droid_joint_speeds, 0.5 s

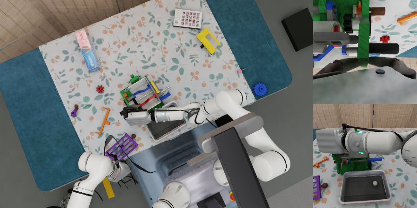R joints 81 -102 5 -73 -76 47 -79, 418 132 134, 75 8 -65, -10 99 0, 7, tips -11 80 127, -9 113 133, -17 87 82, -34 86 77, -53 91 74. L joints -43 -36 -63 -108 -131 88 -46, 237 310 259, 62 34 -70, -69 -19 -70, 25, tips -5 71 134, -4 120 141, 7 85 85, 25 87 81, 44 93 78. Camera 255 77 1385, 10 -5 -99, -44 -90 0

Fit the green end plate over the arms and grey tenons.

[0.01, -0.07, -0.03, 0.21, -0.11, 0.01, 0.20, 1.00, 0.000, 0.000, 0.000, 0.000, 0.000, 0.000, 0.000, 0.000, 0.000, 0.000, 0.000, 0.000, 0.000, 0.000, 0.000, 0.00, 0.00, 0.00, 0.00, 0.00, 0.00, 0.00, 0.69, 0.000, 0.000, 0.000, 0.000, 0.000, 0.000, 0.000, 0.000, 0.000, 0.000, 0.000, 0.000, 0.000, 0.000, 0.000]
